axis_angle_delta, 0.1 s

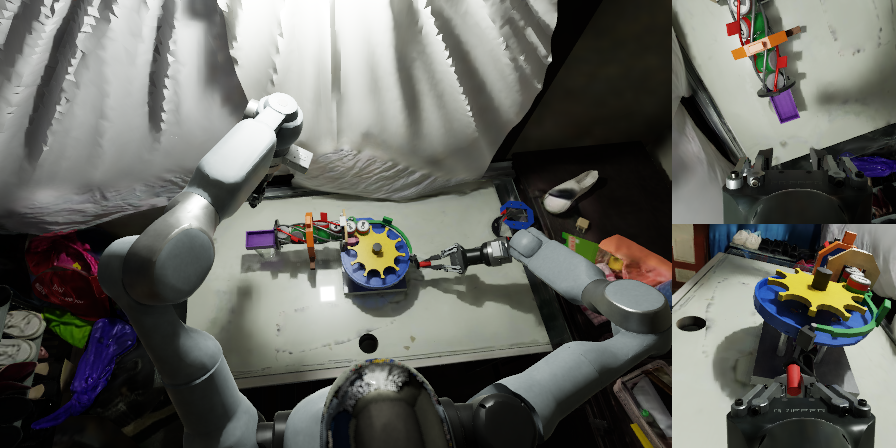R 446 -257 95, 11 86 -51, 97 2 23, 17. L 543 207 382, 6 28 -96, -94 34 4, 45. Camera 14 46 1230, 46 -3 -89, -8 -100 0

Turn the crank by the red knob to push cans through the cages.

right position: 1.9 0.3 1.4; rotation: 0.48 -0.82 -0.30 1.6; gripper: 0.0
left position: 0.0 0.0 0.0; gripper: 4.5
